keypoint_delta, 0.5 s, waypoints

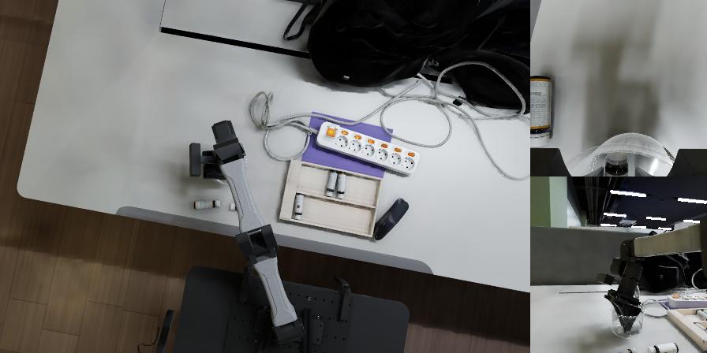R -135 1484 121, -41 90 -17, -5 16 99, 32. Camera 1508, -1 100 7, 100 1 0

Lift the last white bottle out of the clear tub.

R500500500498503520500497480
